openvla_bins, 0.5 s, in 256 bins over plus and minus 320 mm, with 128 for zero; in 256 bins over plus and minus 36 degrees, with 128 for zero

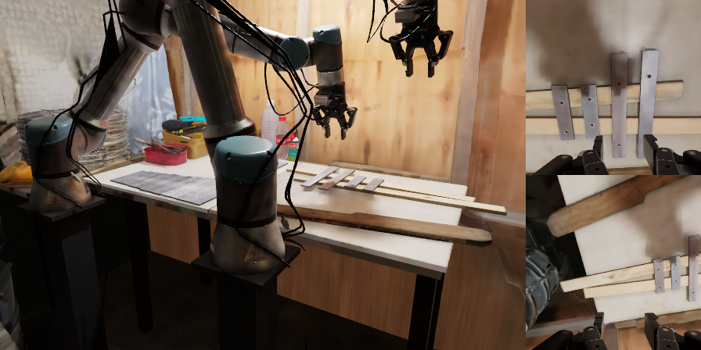R 384 -251 908, 23 83 51, -74 -20 65, 46. L 227 -126 1162, 18 82 54, -85 -15 51, 46. Camera 385, 0 -96 -29

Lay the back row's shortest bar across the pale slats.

done
